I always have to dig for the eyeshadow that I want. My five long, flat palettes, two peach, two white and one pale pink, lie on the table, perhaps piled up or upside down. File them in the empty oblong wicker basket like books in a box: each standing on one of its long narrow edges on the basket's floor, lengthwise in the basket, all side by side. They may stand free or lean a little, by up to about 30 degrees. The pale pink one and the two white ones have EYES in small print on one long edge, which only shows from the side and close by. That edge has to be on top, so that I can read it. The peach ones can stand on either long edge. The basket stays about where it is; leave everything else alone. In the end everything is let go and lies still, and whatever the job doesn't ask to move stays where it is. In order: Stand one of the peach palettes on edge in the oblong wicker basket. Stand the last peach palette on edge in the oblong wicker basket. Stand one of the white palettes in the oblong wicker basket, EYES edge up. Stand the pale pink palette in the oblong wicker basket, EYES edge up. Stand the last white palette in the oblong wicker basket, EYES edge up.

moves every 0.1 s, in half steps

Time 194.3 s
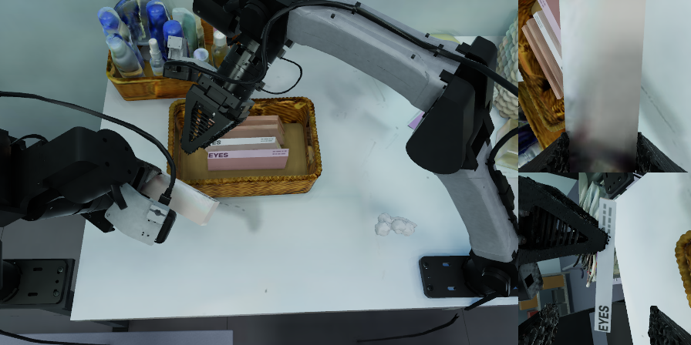C566 R481631315446555436519582554061 L466641306539582542457556430042

R476532467
R473542455501500498500
R471548447
R472546453501498498500
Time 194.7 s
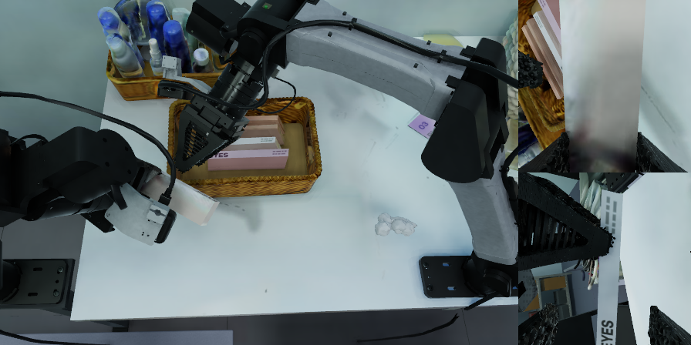C566 R479634310446554435519583553061 L466641306539582542457556430042

R477544462
R483536471503498497500
R490534474
R493526481505498497500
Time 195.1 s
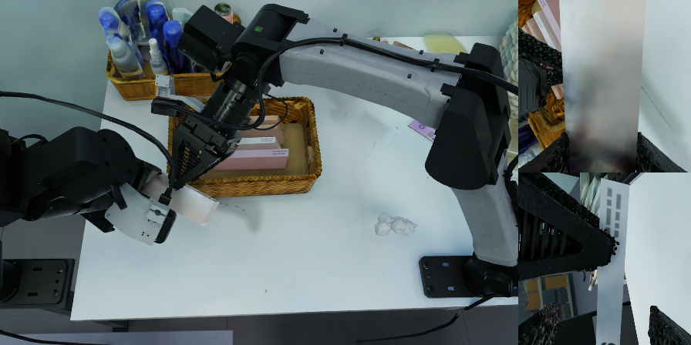C566 R477638304447554434519583552061 L466641306539582542457556430042

R499526486505498495500
R498522490505498497500
R498522492505500497500
R498522492505500497500
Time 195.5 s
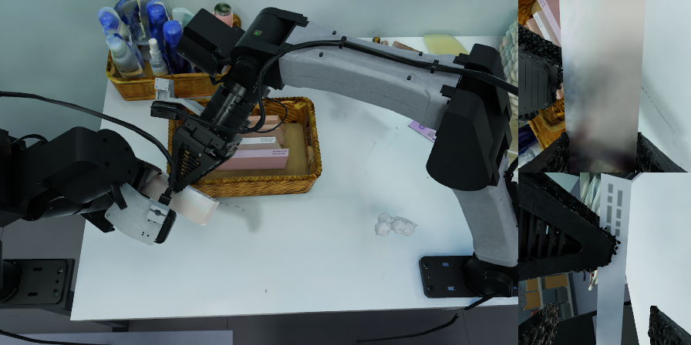C566 R477638304447554434519583552061 L466641306539582542457556430042

R498522492505500497500
R499518494
R499512496
R500506500
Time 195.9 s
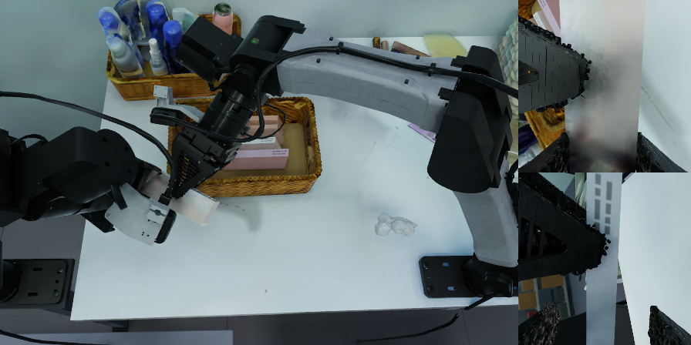C566 R477641303448556435520582554061 L466641306539582542457556430042

hold
hold
hold
hold
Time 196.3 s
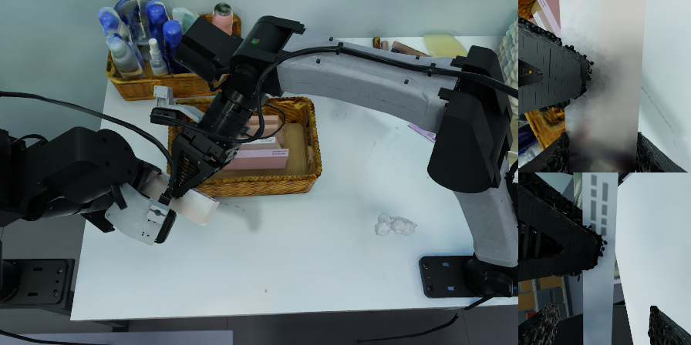C566 R477641303448556436520581554061 L466641306539582542457556430042

R500498500498498500460
R500500500498498499460
R500500500498500499467
R500500500498500499487
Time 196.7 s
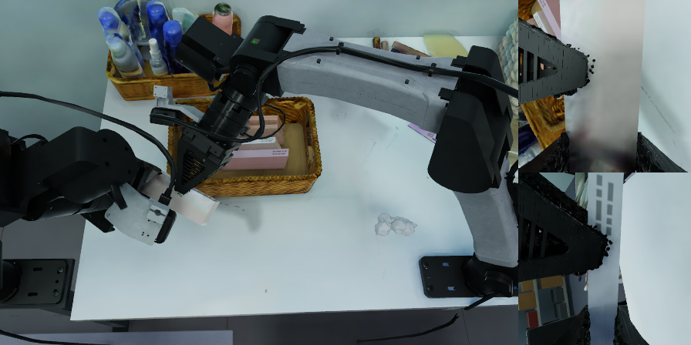C566 R477640303448555435520582554016 L466641306539582542457556430042

R500502502500500498493
R500502502500500498494
R500502502500500498494
R499502502500500500504 L498500500500500500531
L498500500500500500531
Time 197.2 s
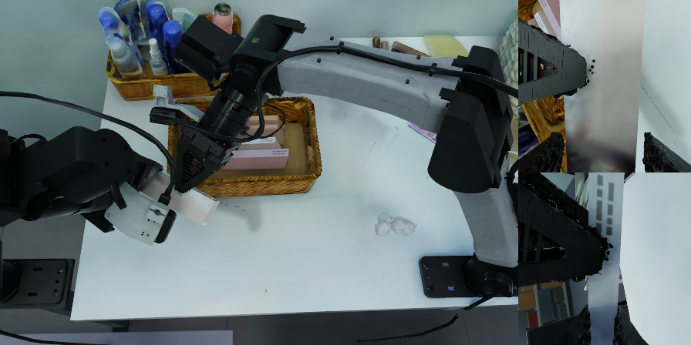C566 R477640303448556435520582554016 L466640306539582542457557430062

L498502500500500502519
hold
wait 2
R500504500 L472490486493492506500
R500504500 L448476471487484507500
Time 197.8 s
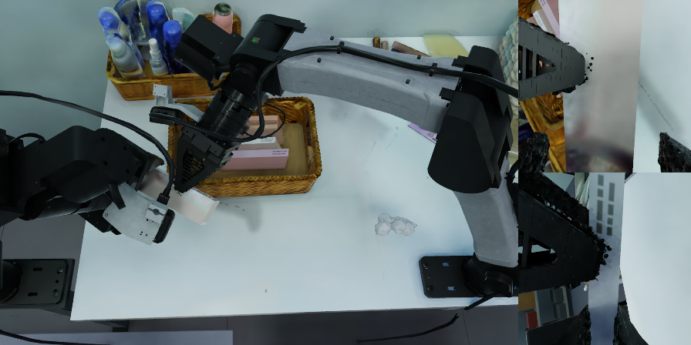C566 R477640303448556435520582554016 L464639306538583541457555428072

R530510505513492493500 L426468456471460499500
R560516508527484485500 L411472447458442489500
R592512523546474479500 L403490449447430486500
R615502534560466475500 L401504448441426485500
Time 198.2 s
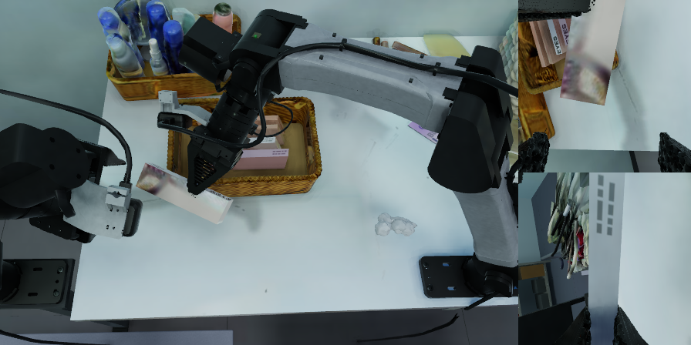C566 R483643304457567439519573566016 L454633299537586537481545413072

R622488555574462474500 L405508447438426488500
R628478570582460474500 L409506448438426488500
R611472576587460477500 L415504455441432487500
R593474578588462479500 L420504458446438488500
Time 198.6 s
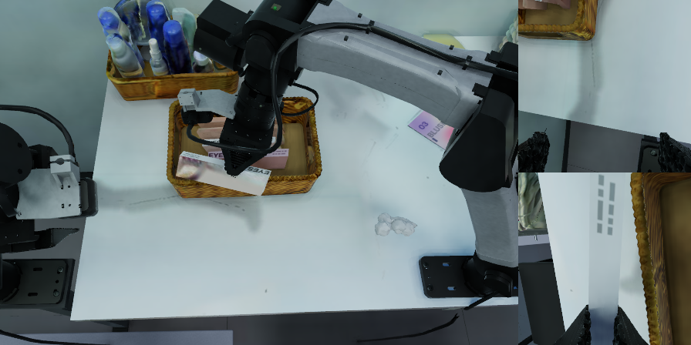C566 R497643313474589462511542590016 L442631293536590526517521404072

R567484572578468481500 L431504463454448490500
R548494564570472483500 L443504466461458493500
R533504552558478484500 L458502479474468494500
R521506538549480488500 L471502489483476496500
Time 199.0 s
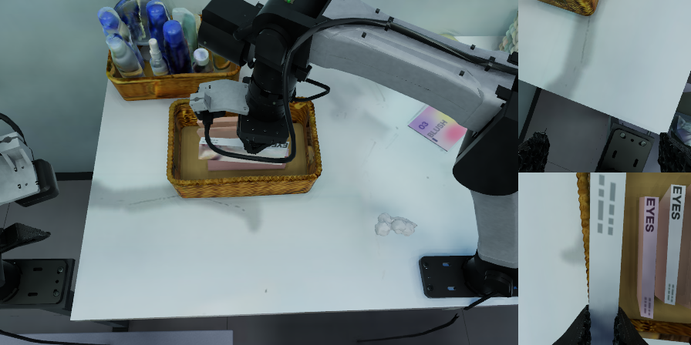C566 R503644322485598487501513599016 L433630291538590521538505408072

R513506521535484492500 L484504492487486499500
R509504512526488496500 L490504492492492500500
R506494507518494500500 L494506493492496502500
R505490505515496501500 L496504493494498501500
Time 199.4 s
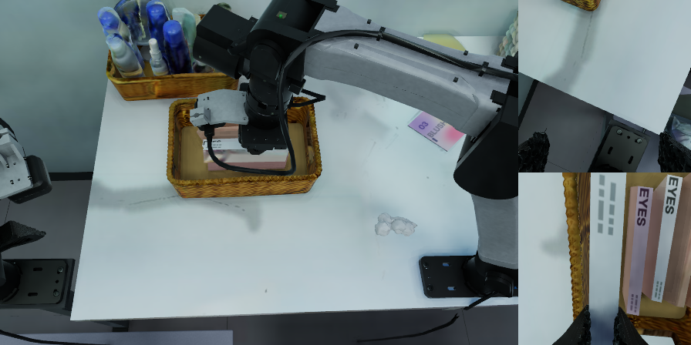C566 R504647323490599494496505600016 L432630290538590520542503409072

R503486505511498503500 L497504495494498501500
R505484505511498503500 L497504495
R505484503511498503500 L499504496
R505484503509498504500 L499504496
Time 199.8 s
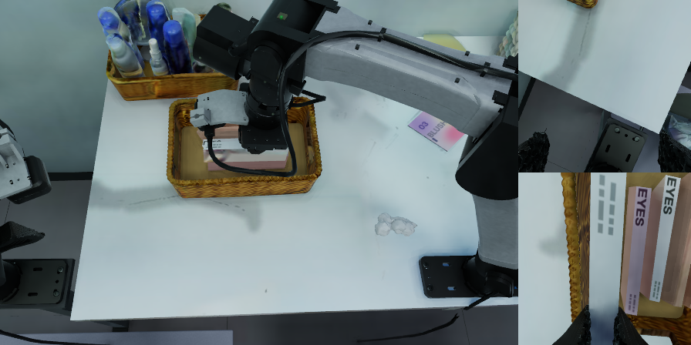C566 R504646323489599496495503600016 L432630290538591519542501409072

R502486501509498502500
R500490502505500503500
hold
R502504500
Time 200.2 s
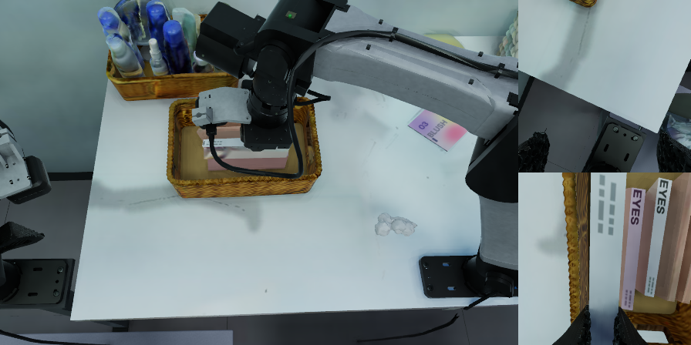C566 R504644324488599499494500600016 L431630290538591518543501409072

hold
hold
hold
hold
R498512500
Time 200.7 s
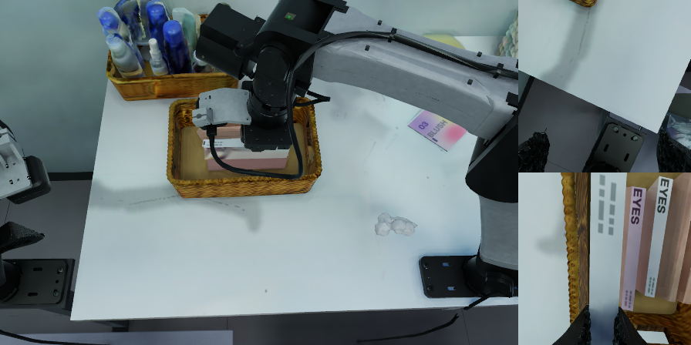C566 R504645324488599499494500600016 L431630290538591518543501410072

R497526503
R495548503500498500500
R491562506
R489566507
